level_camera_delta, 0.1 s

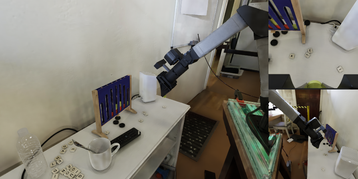R 165 347 710, -52 78 34, 54 -2 84, 29. Camera 504, 0 41 91, 100 0 0

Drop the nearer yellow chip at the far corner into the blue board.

R467467475507502516493
